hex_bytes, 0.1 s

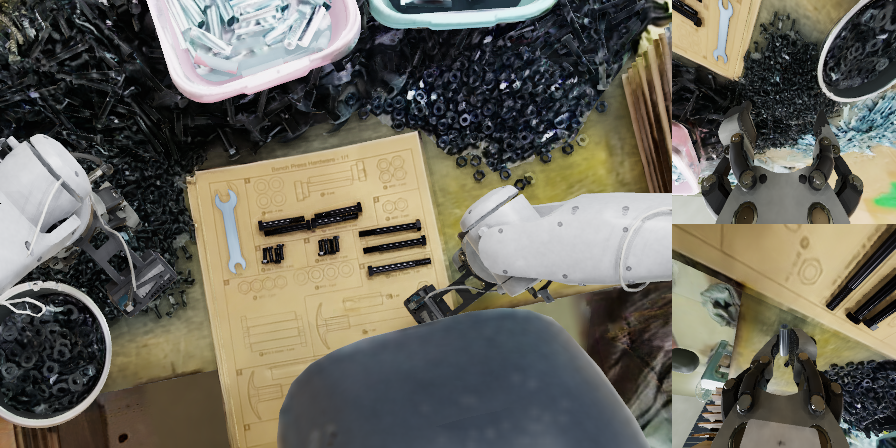R 189 1232 147, 1 100 0, -60 0 80, 13. L -281 1076 161, 0 100 0, -74 0 -67, 79. Camera 1242, 0 99 16, 100 0 0

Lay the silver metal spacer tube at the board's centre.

8068027C2800800800FFF800800800800800800566
